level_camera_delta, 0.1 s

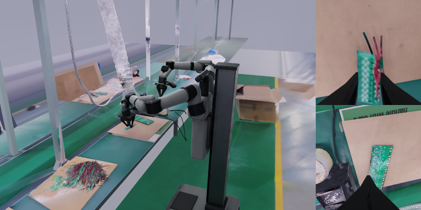R 21 625 1913, -11 98 -15, -53 -19 -82, 0. L -189 766 1697, 15 97 19, 82 -1 -57, 30. Base. Camera 830, 0 34 94, 100 0 0

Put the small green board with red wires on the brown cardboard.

R500500500500500500500 L519498524501518500470 B500500500
